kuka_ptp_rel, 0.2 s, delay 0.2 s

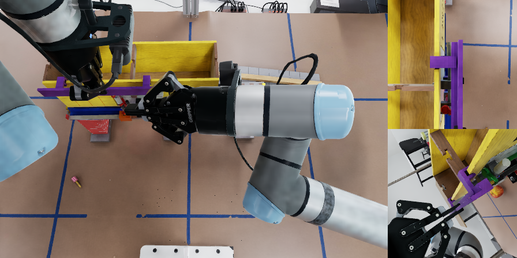R joints 30 -53 105 -20 107 -224, 366 81 421, 13 96 -23, -53 -13 -84, 2. L joints -48 -140 -121 -44 -122 36, 430 159 378, 0 0 -100, -100 -1 0, 5. Camera 188 -17 806, 35 -1 -94, -1 -100 1

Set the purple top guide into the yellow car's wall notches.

R: GRIP(1.6)
L: PTP_REL {A1 0.14, A2 0.18, A3 0.06, A4 -0.29, A5 0.08, A6 -0.13}
L: GRIP(0.5)
